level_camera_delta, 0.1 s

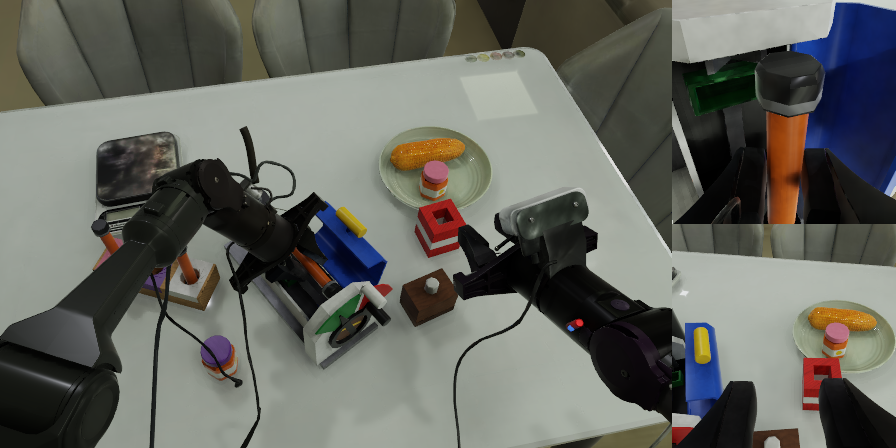R 168 504 348, -35 44 83, 92 1 38, 30. L -38 642 390, 53 84 8, 69 -49 54, 16. Camera 743, 0 82 58, 100 0 0

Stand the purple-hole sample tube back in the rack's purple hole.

R500500500500500500501 L483460517517494503484
